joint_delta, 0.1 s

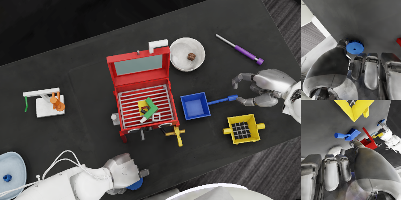R joints 99 -69 -65 93 -55 -33 22, 411 -315 87, 17 59 -79, -97 23 -3, 30, tips -52 -75 198, -46 -110 197, -24 -75 100, -4 -78 94, 14 -85 84. L joints 104 -37 -64 111 -123 -16 3, 294 91 17, 0 -1 -100, 35 -94 1, 59, tips -54 64 200, -54 136 201, -22 76 100, -2 78 94, 15 87 84. Camera 225 53 964, 29 -11 -95, -37 -93 0

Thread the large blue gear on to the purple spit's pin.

R500500500500500500500501t500500500i500501500l500500500 L536466487519508490526487t500500500i500500500
